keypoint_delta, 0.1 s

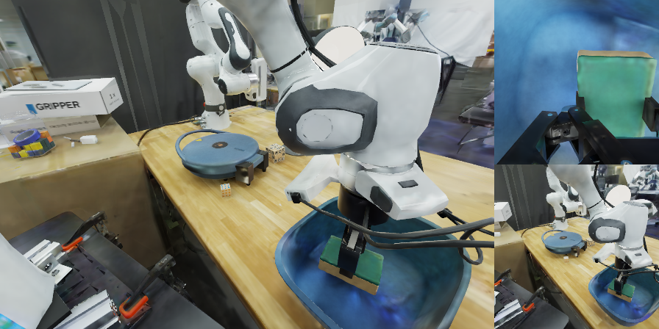R 167 357 267, 0 100 -1, 57 1 82, 56. Camera 423, -3 48 88, 100 6 0

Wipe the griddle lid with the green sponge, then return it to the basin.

R508520503510501515491499489
